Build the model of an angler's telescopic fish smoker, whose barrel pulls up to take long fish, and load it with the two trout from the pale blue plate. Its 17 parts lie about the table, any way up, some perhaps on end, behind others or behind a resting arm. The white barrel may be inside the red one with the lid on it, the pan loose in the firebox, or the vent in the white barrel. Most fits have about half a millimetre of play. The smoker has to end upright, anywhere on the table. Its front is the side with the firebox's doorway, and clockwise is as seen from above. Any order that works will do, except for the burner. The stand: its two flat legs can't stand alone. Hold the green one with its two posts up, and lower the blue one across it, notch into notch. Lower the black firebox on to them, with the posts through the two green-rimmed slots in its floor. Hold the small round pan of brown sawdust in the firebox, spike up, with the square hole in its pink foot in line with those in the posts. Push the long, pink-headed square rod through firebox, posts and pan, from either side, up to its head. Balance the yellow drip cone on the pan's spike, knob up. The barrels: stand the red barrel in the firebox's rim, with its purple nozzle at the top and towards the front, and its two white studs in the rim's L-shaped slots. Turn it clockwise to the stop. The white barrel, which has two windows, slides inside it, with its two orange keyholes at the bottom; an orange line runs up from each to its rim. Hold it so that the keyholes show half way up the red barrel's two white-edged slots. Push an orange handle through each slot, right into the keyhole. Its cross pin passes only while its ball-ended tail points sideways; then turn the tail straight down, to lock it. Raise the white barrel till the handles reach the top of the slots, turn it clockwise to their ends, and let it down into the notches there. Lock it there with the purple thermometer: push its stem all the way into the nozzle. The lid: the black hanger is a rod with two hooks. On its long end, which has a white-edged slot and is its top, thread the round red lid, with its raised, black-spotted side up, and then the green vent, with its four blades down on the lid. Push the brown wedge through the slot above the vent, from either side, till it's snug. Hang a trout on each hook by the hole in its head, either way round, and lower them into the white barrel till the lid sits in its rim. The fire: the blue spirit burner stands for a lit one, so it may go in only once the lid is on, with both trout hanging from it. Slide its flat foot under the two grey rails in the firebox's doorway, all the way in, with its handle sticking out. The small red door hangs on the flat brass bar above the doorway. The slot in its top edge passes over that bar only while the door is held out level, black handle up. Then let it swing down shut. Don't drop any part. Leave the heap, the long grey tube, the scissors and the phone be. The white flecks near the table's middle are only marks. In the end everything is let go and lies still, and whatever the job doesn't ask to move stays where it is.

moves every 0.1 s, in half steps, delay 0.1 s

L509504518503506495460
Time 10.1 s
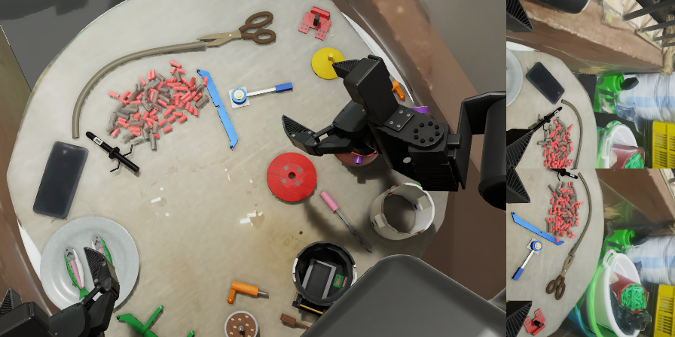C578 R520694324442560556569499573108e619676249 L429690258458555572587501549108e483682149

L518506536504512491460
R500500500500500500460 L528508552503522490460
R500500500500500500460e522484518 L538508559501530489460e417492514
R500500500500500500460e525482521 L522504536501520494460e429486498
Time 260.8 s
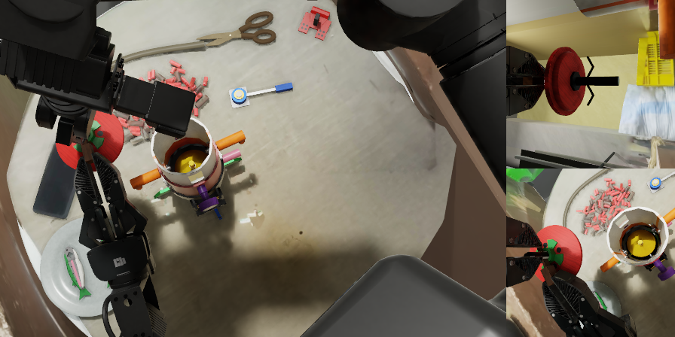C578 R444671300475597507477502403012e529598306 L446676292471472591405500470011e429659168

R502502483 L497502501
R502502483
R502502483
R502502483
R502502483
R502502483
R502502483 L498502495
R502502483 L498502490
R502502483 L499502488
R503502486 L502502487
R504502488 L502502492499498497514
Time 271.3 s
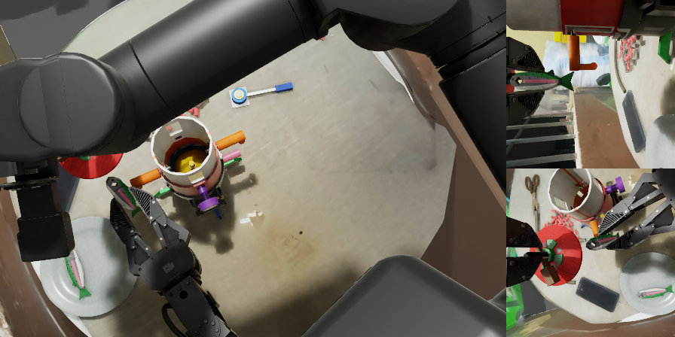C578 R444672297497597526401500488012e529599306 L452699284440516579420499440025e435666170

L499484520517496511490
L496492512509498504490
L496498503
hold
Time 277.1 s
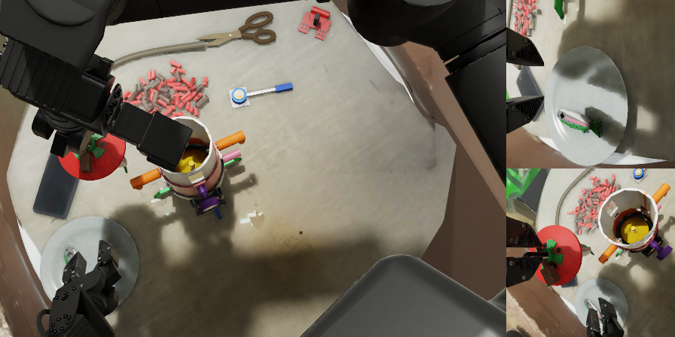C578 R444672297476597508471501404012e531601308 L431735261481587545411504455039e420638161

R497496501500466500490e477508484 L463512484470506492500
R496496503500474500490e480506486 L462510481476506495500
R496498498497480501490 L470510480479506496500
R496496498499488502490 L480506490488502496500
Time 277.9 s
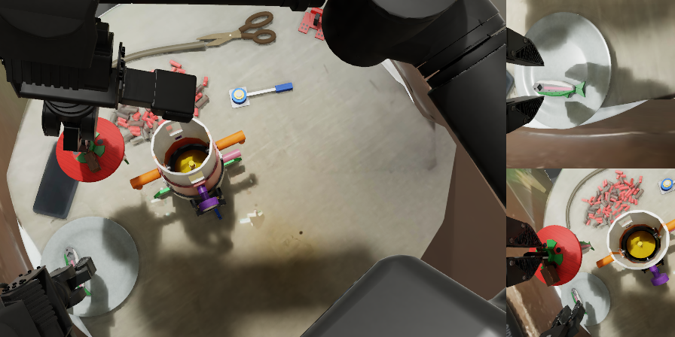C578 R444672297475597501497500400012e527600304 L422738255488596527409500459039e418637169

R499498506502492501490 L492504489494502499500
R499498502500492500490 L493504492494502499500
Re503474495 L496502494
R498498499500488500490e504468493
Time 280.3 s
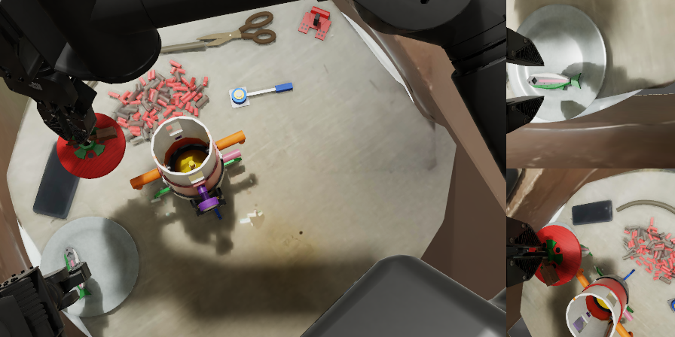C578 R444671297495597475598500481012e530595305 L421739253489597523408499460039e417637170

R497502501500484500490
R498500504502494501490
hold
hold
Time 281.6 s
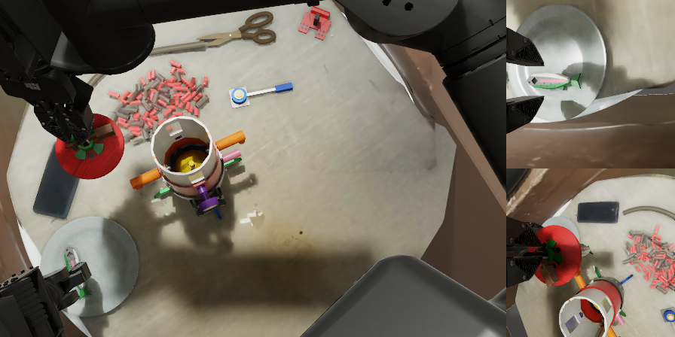C578 R444671297496597476599501486012e529596305 L421740254489597523408499461039e417637171

L500530504
L500524504
L497522505
L498522504
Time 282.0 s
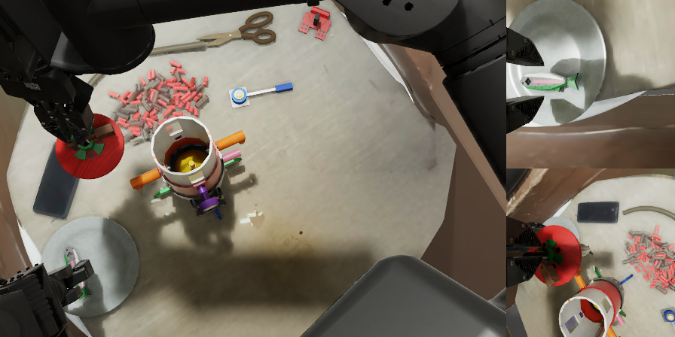C578 R444671297496597476599501486012e529596305 L420745255489597523408499461039e418640173

L498520504
L498518504
L499512502
L499512502
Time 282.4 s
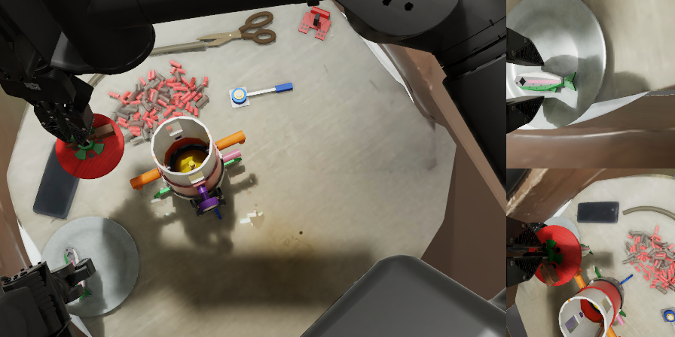C578 R444671297496597476599501486012e529596305 L420748255489597523408499461039e418641174

L498514504
L498514504
L499508502500500500460
L500504500500500500460
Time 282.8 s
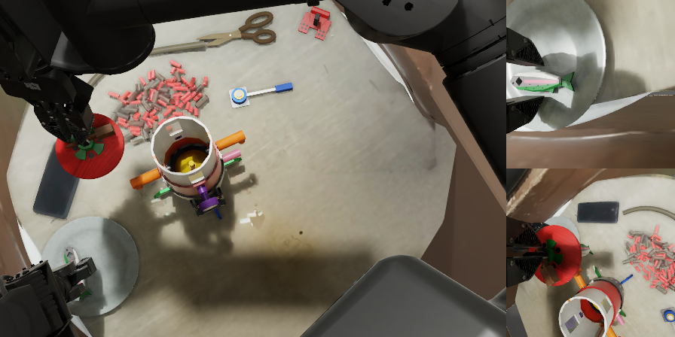C578 R444671297496597476599501486012e529596305 L420750256489597523408499461027e418642175

L498502499500498500471
L498502499500498500475
L498502499500500500475
L498502499500500500475
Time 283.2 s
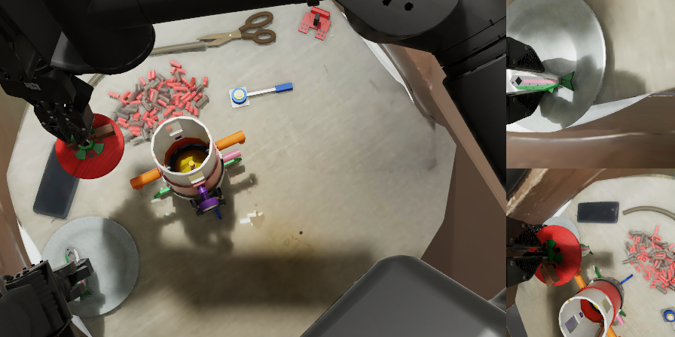C578 R444671297496597476599501486012e529596305 L420750256489597523408499461025e418642175

hold
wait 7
L498488499
L498474499
L503452508507500504490
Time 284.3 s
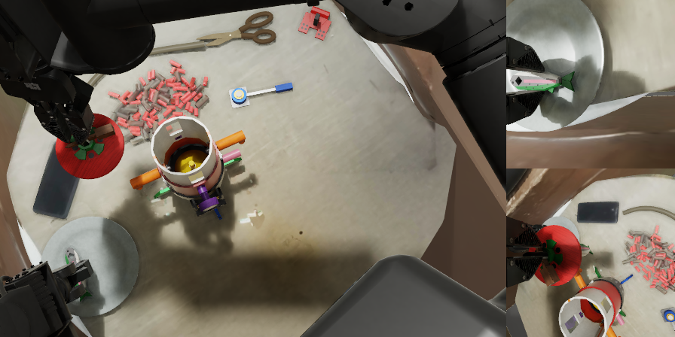C578 R444671297496597476599501486012e529596305 L420747255489597523408499460025e418640172

L507440517515498505490
L519438525525498508490
L528442530532500512490
L538448528533500514490
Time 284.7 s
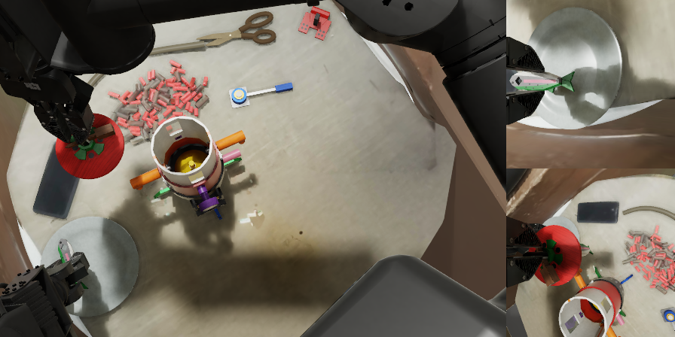C578 R444671297496597476599501486012e529596305 L423734261481589541409499459025e419637165

L539448529533500514490
L544448529533502514490
L543448526533500514490
L548450524531500513490
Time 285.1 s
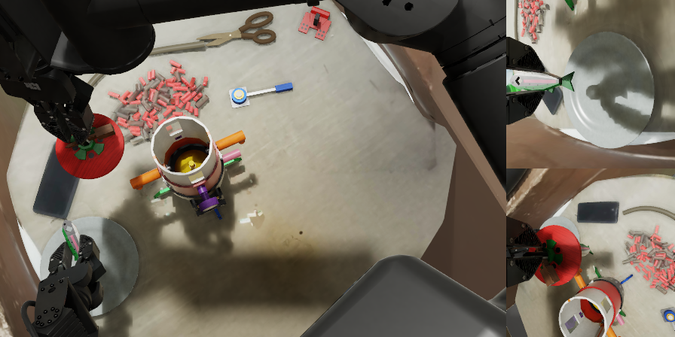C578 R444671297496597476599501486012e529596305 L430723268471573562409498459025e421637158

L547450523531502513490
L548452524532502512490
L547454521532500512490
L550456521533502510490
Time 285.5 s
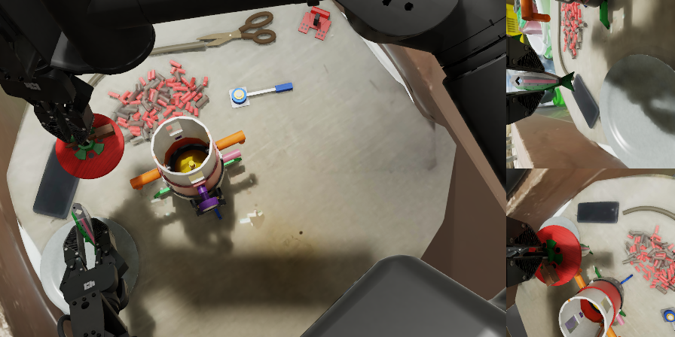C578 R444671297496597476599501486012e529596305 L437713273465555576409498459025e422641156

L549458522533502510490
L543462521533500510490
L539464524533500510490
L530472524530500511490
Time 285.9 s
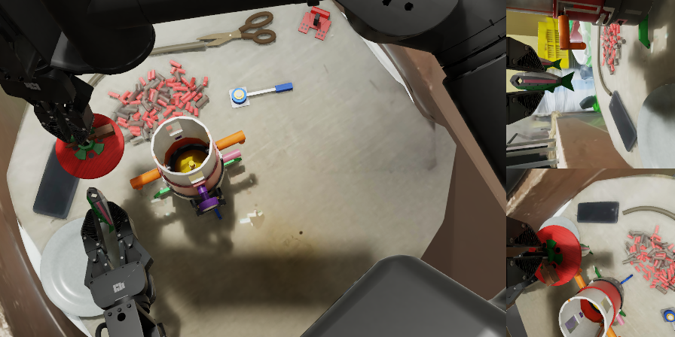C578 R444671297496597476599501486012e529596305 L446701279462527588408500460025e426649158

L526472529532500512490
L517482524524500510490e524546514
L513492520517500506490e521536511
L501494512510500503490
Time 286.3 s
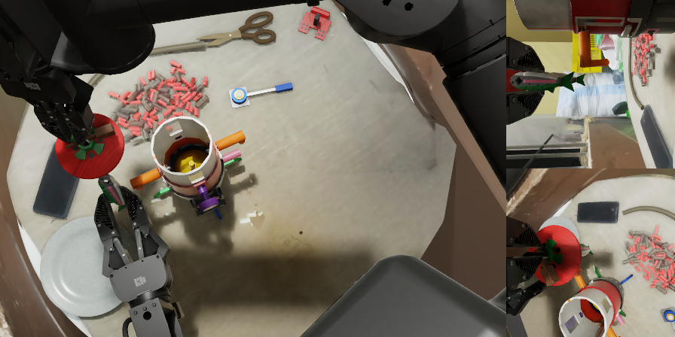C578 R444671297496597476599501486012e529596305 L449698284461510592408500461025e429656161

L498498504
hold
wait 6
L498500504500498500490
L496500507499496502490
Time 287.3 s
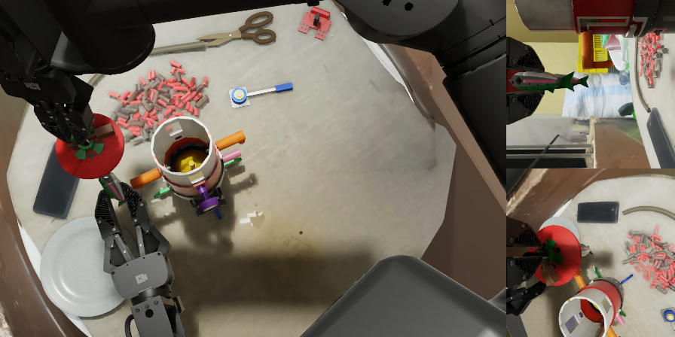C578 R444671297496597476599501486012e529596305 L449697284461509591408500460025e430657161

L496500512
L495498515
L495498511
L497502510
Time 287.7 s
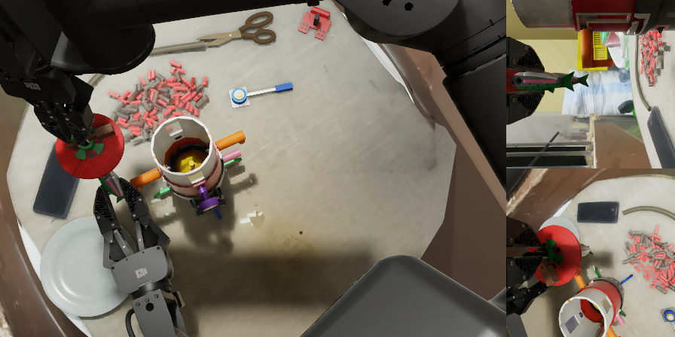C578 R444671297496597476599501486012e529596305 L448697287459509591409500459025e430659163

L496508512504500502490
L497504510
L496506507
L497506510502500501490
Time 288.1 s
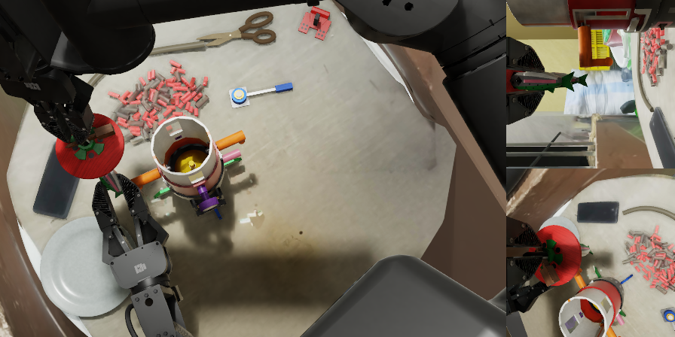C578 R444671297496597476599501486012e529596305 L447698288459508591409500459025e431660164

L497506510
L498504508509500504490
L498504508514500507490
L496512507516500508490
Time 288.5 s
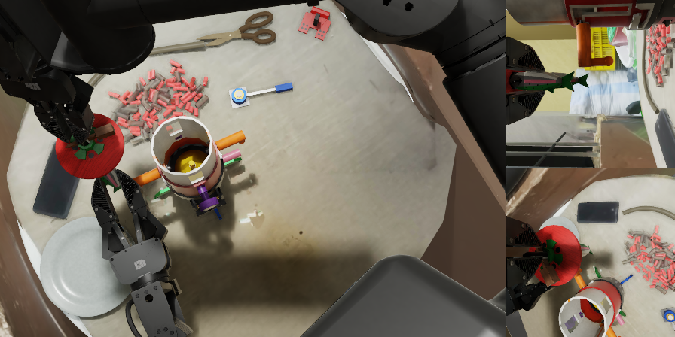C578 R444671298496597476599501486012e529596305 L447699290459499591409500459025e433663167

L496510507519500507490
L496512507521500508490
L496512507520500510490
L496510504511500505490
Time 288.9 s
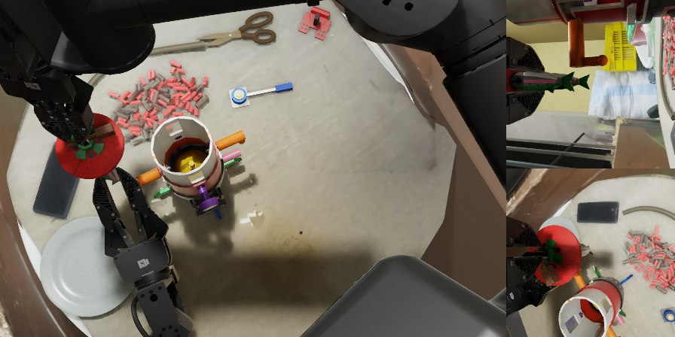C578 R444671298496597476599501486012e529596305 L446699291460484590408500460025e437668170

L497506501
hold
hold
hold
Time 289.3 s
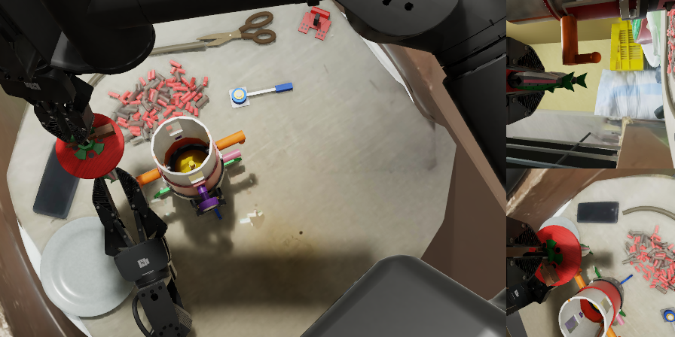C578 R444671298496597476599501486012e529596305 L446700291460483590409501460026e438670171

L502500501500500500516
L502500501500500500515
L500500500500500500513
L500502500500500500506
hold
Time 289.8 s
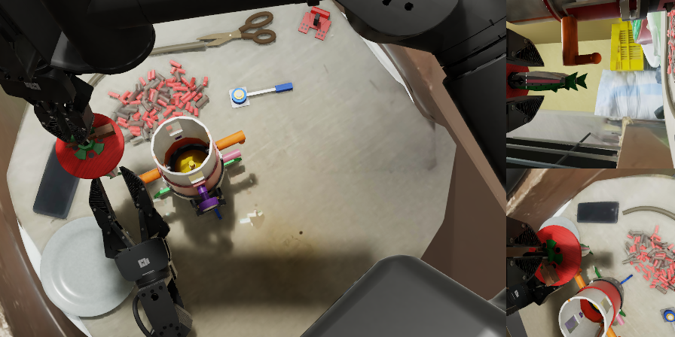C578 R444671298496597476599501486012e529596305 L446700291460483590409501460039e438670171

hold
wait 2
L506502487
L513504475
L517500453494504499500
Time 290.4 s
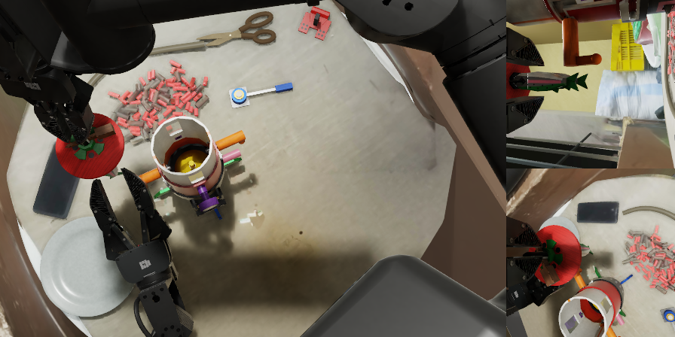C578 R444671298496597476599501486012e529596305 L447700289460482590409500459040e438668168

L522496437490508497500
R500486500 L519486431487514496500
R500472500 L521478432483520494500
R497468501 L512478445484516496500
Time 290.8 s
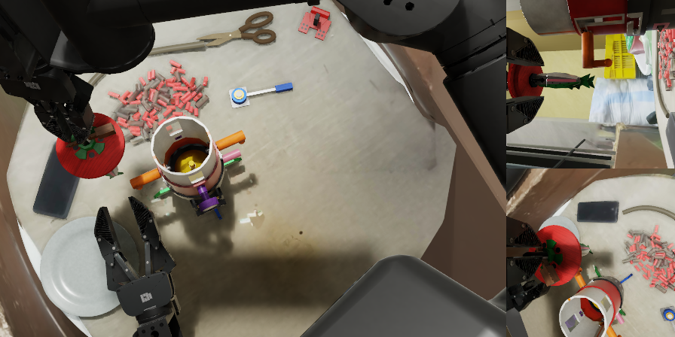C578 R444669298496597476599500486012e529595305 L451697275470493595405500470040e433658157

R499458502 L511484443487516498500
R502448501 L513490435487520498500
R502440501 L511496429485520499500
R507440504499502502490 L513506430485520499500
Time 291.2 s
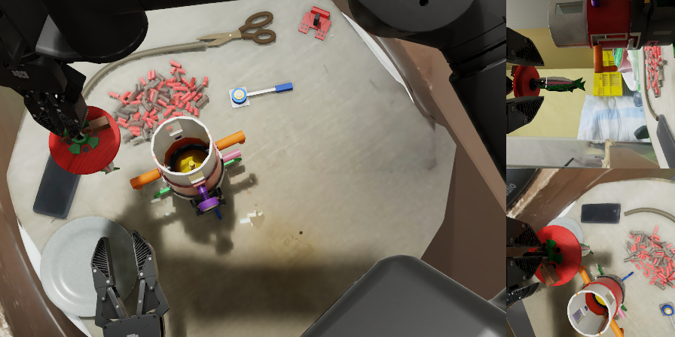C578 R445659298496597475599500486012e531591305 L454695262484502599401498484040e429644146

R513438504499504502490 L513516430484520501500
R514444503 L510520436484518501500
R529448501502506501490 L506520447485514499500
R544450502500510500490 L505522458485512499500
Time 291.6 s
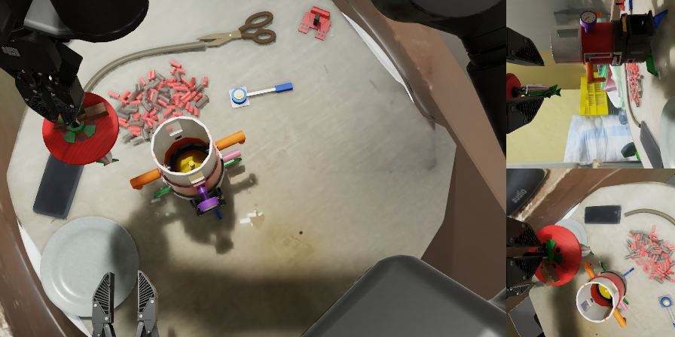C578 R448650298495597476598500483012e536585306 L455698251496512599400497496040e428634140

R560460505500512500490 L504514475492506498500
R566476506502512501490e572450516 L500504491
R571490506500512500490e574454513
R572494512503512499490
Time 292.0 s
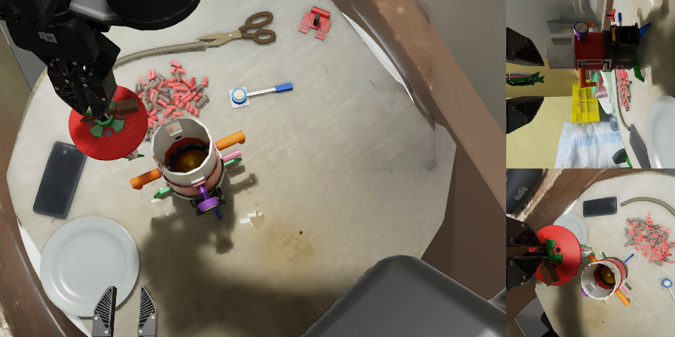C578 R461645298493597476597500474012e548578309 L456700249498515599400497499040e428631139

R566502511503512499490
R556506504500510500490
R544516502500508500490
R532524503
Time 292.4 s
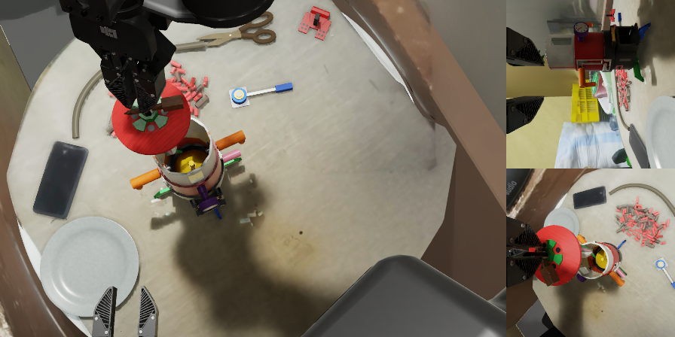C578 R473647300491597477594501466012e559575312 L456700248498515599400497499040e428631139

R520538501
R511546501498502499490
R507556499
R504560500
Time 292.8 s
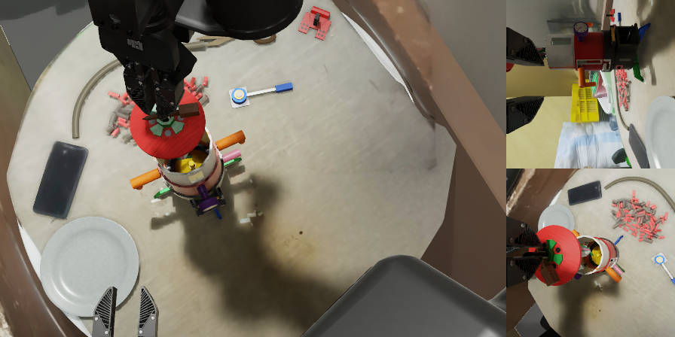C578 R474655300491597477594501466012e562577314 L456700248498515599400497499040e428631139

R504562500
R504562500
R503558499
R503550499
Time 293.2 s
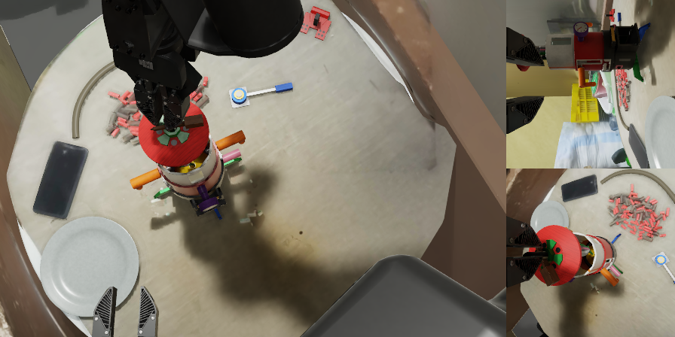C578 R475668300491597477594501465012e560581316 L456700248498515599400497499040e428631139

R504538497
R502532496
R501526498
R501522498
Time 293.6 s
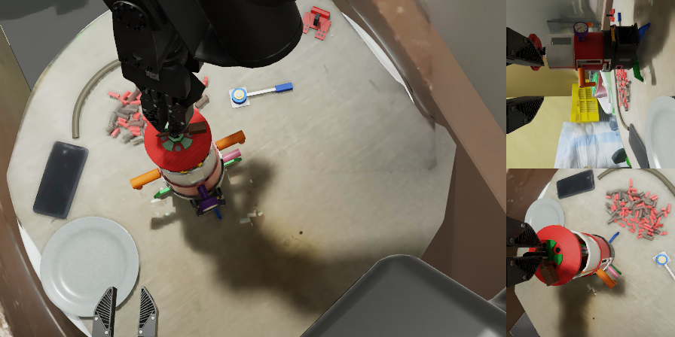C578 R475673300491597477594500465012e559584317 L456700248498515599400497499040e428631139

R501518498
R501514498
R501514498
R499514497
